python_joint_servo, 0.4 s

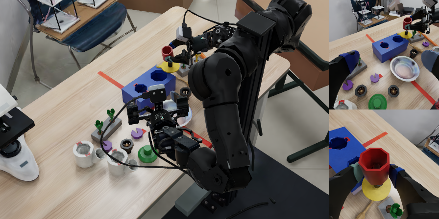R joints 14 37 -31 76 17 18 5, 382 -124 144, 73 51 -45, 65 -72 25, 38. L joints 43 -33 -9 120 -22 -25 -10, 215 128 239, 79 -59 -20, -59 -80 2, 100. Camera -372 735 1126, 45 -50 -74, -74 -67 0
right.servo_j([0.251, 0.651, -0.542, 1.318, 0.298, 0.313, 0.095])
right.gripper.move(0.038)
left.servo_j([0.746, -0.572, -0.158, 2.087, -0.376, -0.441, -0.167])
left.gripper.move(0.100)

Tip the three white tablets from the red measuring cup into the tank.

right.servo_j([0.322, 0.635, -0.603, 1.335, 0.170, 0.283, 0.010])
right.gripper.move(0.000)
